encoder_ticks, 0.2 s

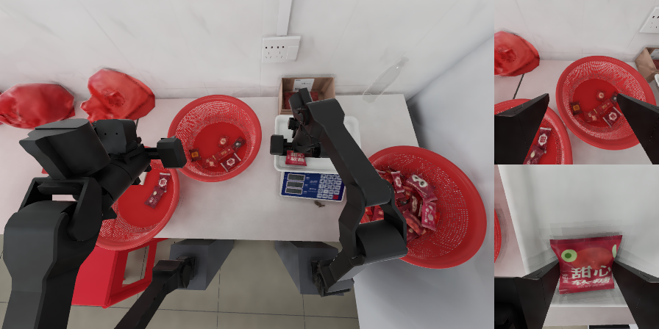R joints 12 118 101 -73 0 16, 386 -151 97, -1 -1 -100, -7 -100 1, 62. L joints 0 69 75 -45 -1 -1, 350 232 297, 77 1 -64, 2 -100 1, 86. Camera 183 -12 660, 28 5 -96, 2 -100 -5
2180,3395,3199,1213,2053,2226,62,2044,2836,2897,1536,2040,2031,86

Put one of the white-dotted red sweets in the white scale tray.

2180,3395,3196,1215,2053,2226,76,2044,2836,2897,1536,2040,2031,86
